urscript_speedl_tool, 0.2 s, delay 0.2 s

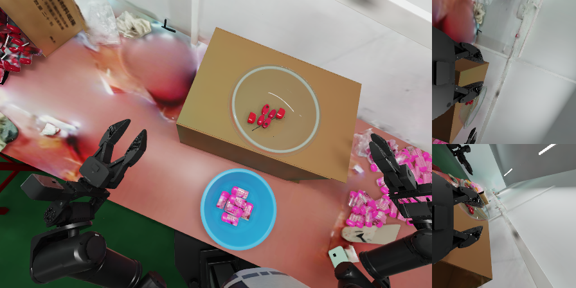R 536 473 127, -58 -9 81, 69 47 55, 56. L -140 486 142, 53 -11 84, 78 -33 -53, 55. Camera 910, 13 97 21, 99 -14 0

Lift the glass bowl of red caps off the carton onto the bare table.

speedl(in_tool([0.000, -0.005, 0.042, -0.04, -0.13, 0.03]), a=5) # right
rq_move(103) # right
speedl(in_tool([-0.012, 0.020, 0.049, 0.10, -0.05, -0.08]), a=5) # left
rq_move(103) # left
